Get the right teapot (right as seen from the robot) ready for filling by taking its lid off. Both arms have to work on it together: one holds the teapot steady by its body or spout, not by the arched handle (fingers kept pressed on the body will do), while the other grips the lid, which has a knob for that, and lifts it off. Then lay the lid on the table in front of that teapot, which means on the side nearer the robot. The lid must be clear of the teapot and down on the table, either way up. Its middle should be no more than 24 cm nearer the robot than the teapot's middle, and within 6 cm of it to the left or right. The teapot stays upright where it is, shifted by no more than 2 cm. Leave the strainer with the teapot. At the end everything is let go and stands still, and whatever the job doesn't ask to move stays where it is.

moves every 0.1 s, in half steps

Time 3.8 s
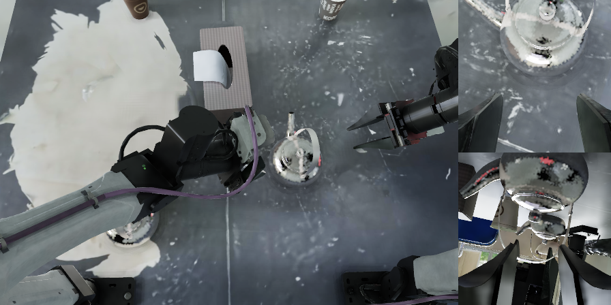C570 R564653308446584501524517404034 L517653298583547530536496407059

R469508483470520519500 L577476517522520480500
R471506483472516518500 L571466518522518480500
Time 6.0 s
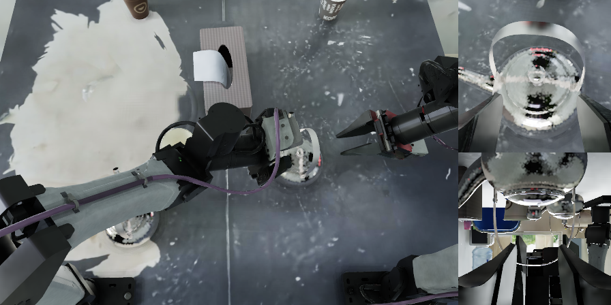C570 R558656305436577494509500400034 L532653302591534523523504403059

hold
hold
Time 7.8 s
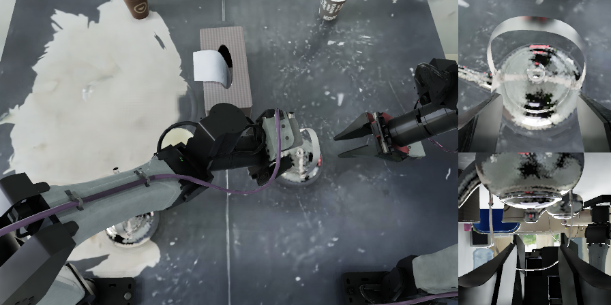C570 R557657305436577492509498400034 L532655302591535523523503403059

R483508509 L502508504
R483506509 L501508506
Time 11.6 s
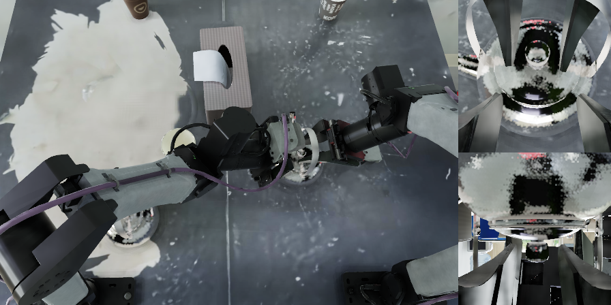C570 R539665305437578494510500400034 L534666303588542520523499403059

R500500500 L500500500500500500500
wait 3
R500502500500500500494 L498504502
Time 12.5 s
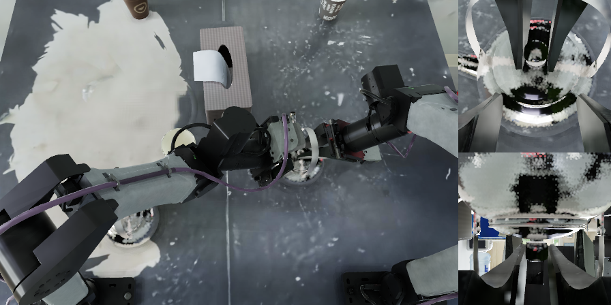C570 R539665305437577494510500400017 L534666303588542520523499403059

R500502500498500500483 L500506500
R500502500498502500483 L498506500
L498506500
L498506500
R502496500 L500506500
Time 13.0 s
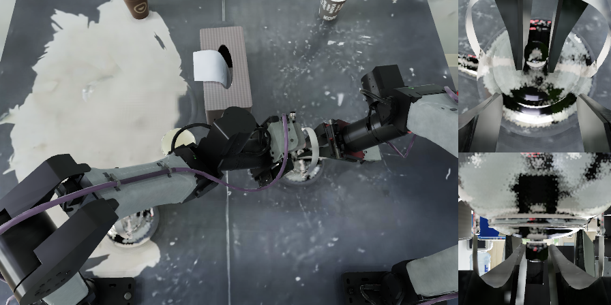C570 R539665305437577494510500400017 L534666303589542520523499403059

R502490500 L498506500
R502484500 L498506498
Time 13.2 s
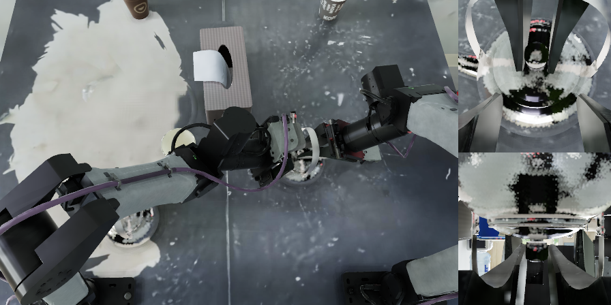C570 R539665305437577494510500400017 L534666303589541520523499403059

R502478500 L496506498
R504472500 L496506498
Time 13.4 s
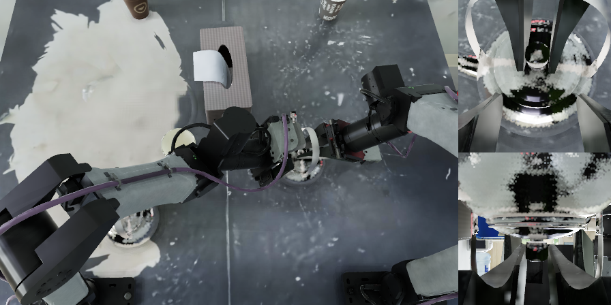C570 R539664305437577493510499400017 L534666303589541520523499403059

R504470502 L496506500
R504474500 L496506498
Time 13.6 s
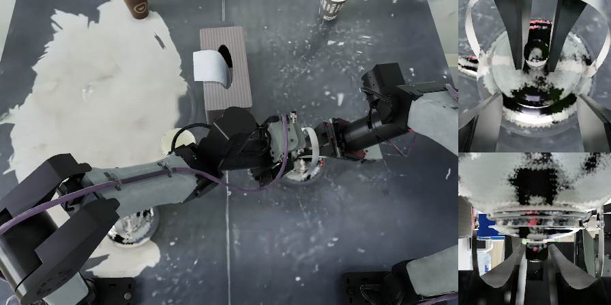C570 R539663305437577493510499400017 L534666303589541520523499403059

R504478500 L496506498
R504480500 L498506498
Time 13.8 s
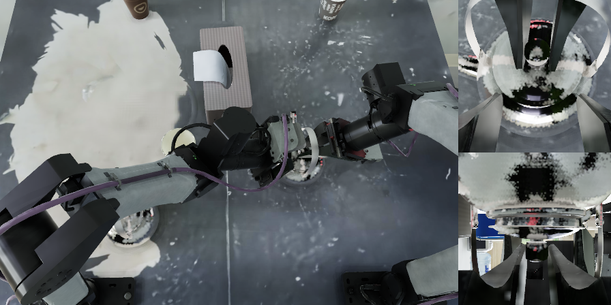C570 R539663305437577493510498400017 L534666303589541520523499403059

R504480502 L496506498
R504480502 L496506498
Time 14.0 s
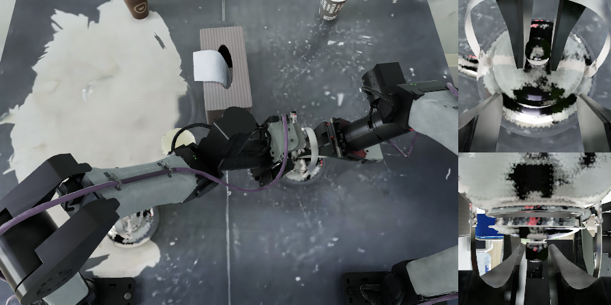C570 R539662305437577493510498400017 L534666303589541520523499403059

R504482502 L496506498
R502490500 L498506498
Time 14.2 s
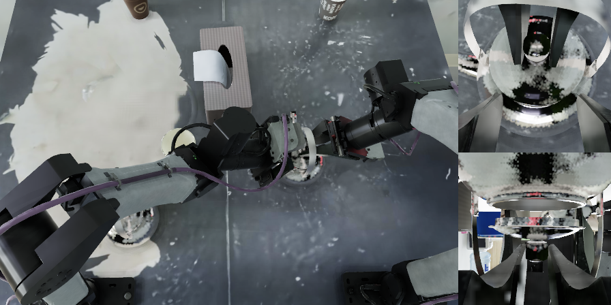C570 R539661305437577493510500400017 L534666303589541520523499403059

L496506498
L496506500
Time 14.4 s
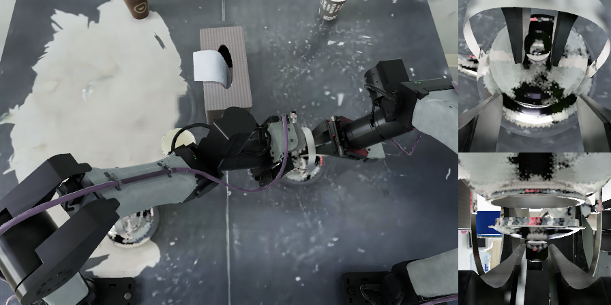C570 R539661304437577493510499400017 L534666303589541520523499403059

L496506500
L498506498
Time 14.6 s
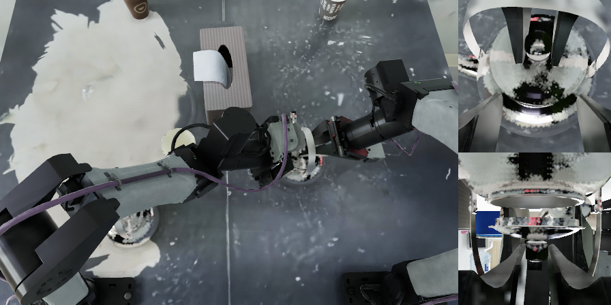C570 R539661304437577493510499400017 L534666303589541520523499403059

L498506498
L498506498
R522498504 L498504500
R543494508502500500490 L498504498
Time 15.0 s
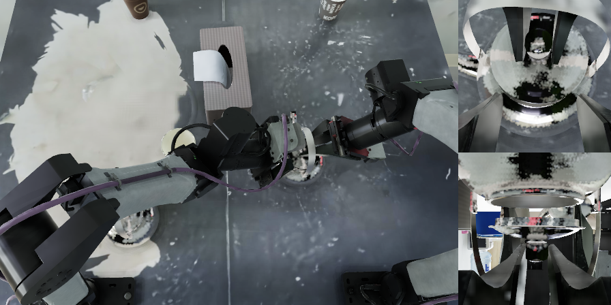C570 R540660305437577494509499400017 L534666303589541520523499403059

R569488510502502498490 L498504498
R582486507503502494490 L498504498
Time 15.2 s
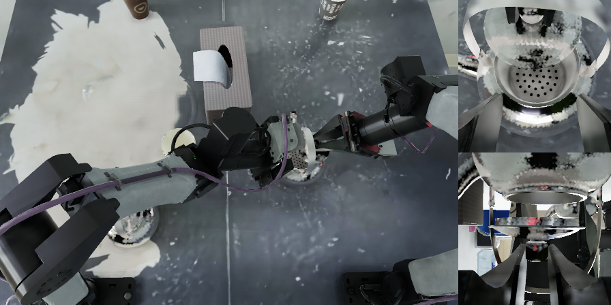C570 R546658307437577497506501400017 L534666303589541520523499403059

R572490498499500492490 L498504498
R563500466497502488490 L498504498
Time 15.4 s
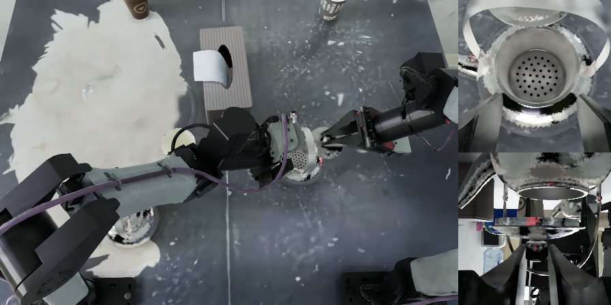C570 R552656309437578499503502400017 L534666303589541520523499403059

R558506435495502484490 L498504498
R549510428495502484490 L498504498
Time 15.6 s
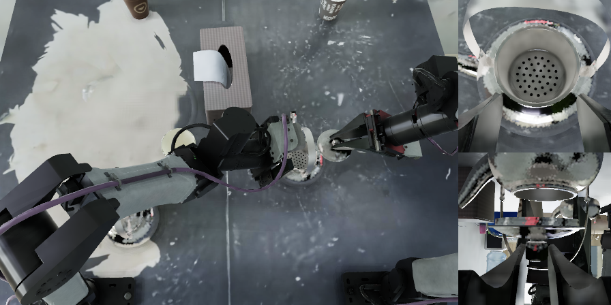C570 R556655305439579501501502400017 L534666303589541520523499403059

R530516412493502483490 L498504498
R515526405493500485490 L498504498
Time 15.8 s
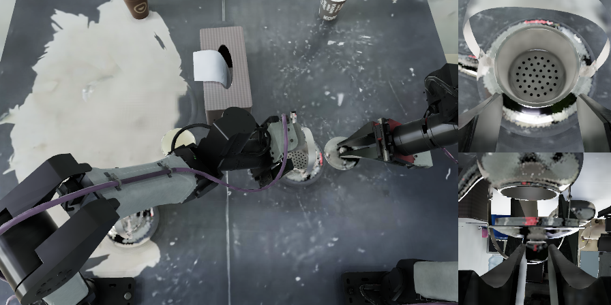C570 R557655300441581503500503400017 L534666303589541520523499403059

R507532400491500485490 L498504500
R503534404493502485490 L498494500
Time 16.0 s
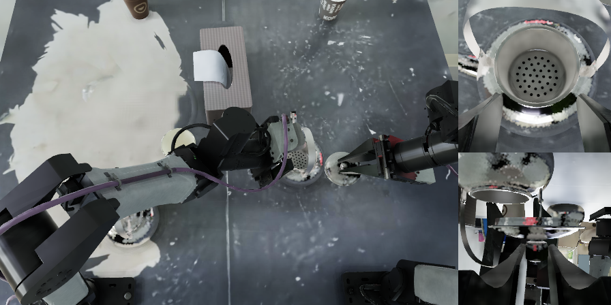C570 R557655293443582503500503400017 L534666303589541520523499403059

R498536405493504485490 L498484500500500498500
R496538411491504485490 L500478500
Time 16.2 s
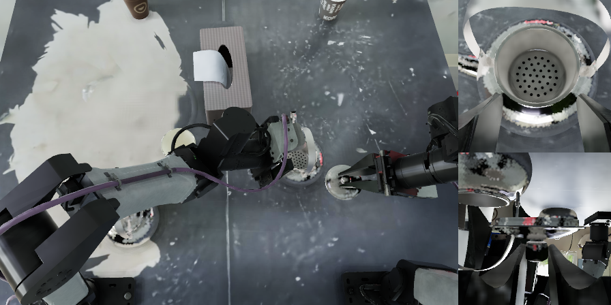C570 R557656286445583504498504400017 L534666303589541520523499403059

R485546420491506485490 L502464500505500494500
R473556425489504485490 L502448500507500493500
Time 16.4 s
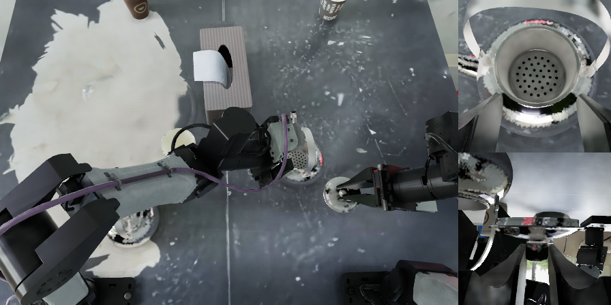C570 R555658279446584504499504400017 L534666303589541520523499403059

R472560433489506485490 L502440502509500491500
R465566461493508485490 L504420502511500487500
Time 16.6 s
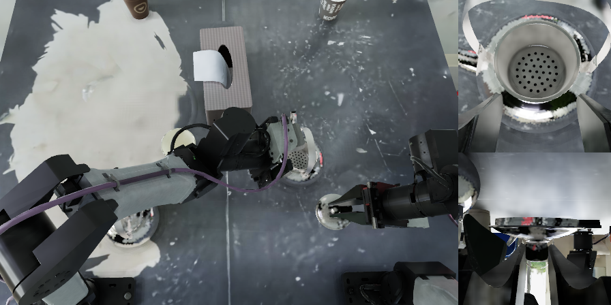C570 R551661272448585501500501400017 L533667302588543520523499403059

R461568484497510486490 L508404505516502481500
R464566497499510488490 L511394507518502480500
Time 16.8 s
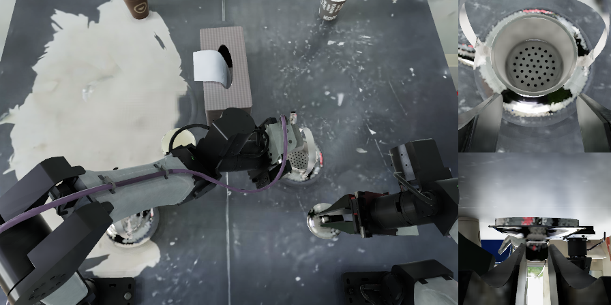C570 R547666269450587498501499400017 L532667302587544520523498403059

R477562512501512490490 L513384509520502476500
R486556521505514490490 L515382509522502474500
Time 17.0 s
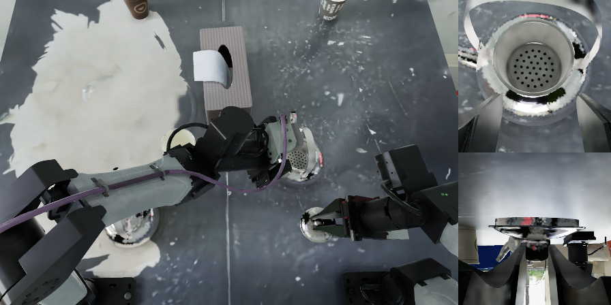C570 R545669268451587498500498400017 L532664302588543521523499403059

R490554519507510493490 L513386509522502474500
R493552513505508492490 L513392507520502476500
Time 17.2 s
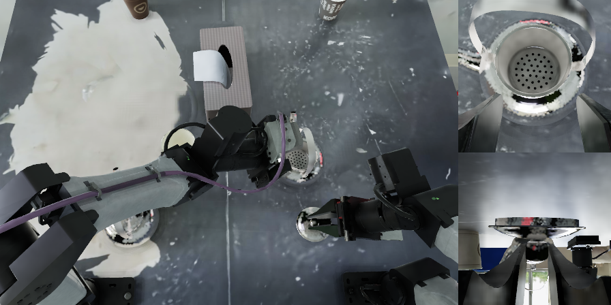C570 R544672269451587499498498400017 L532662301588542521523500403059

R497542514505506492490 L515398509520502476500
R501538512505504492490 L513400507520502478500
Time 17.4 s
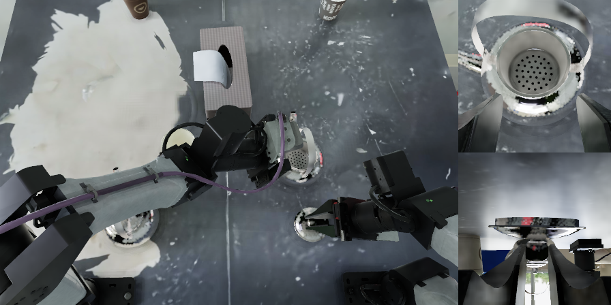C570 R543673269451587500497498400017 L532661301589541521523500403059

R503536510505504492490 L511402507520502478500
R505542507503502492490 L509402507520502478500
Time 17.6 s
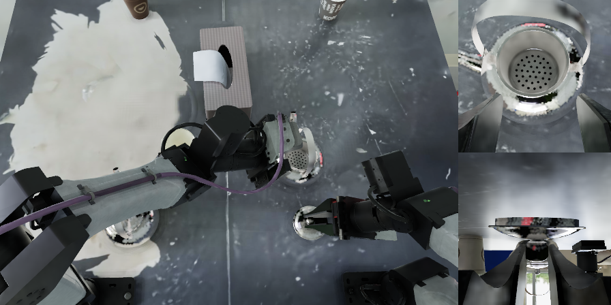C570 R543674270451587501497499400017 L531660301589541521523500403059

R508542505503502492490 L509402507520502476500
R508542505503502494490 L510402505520502478500
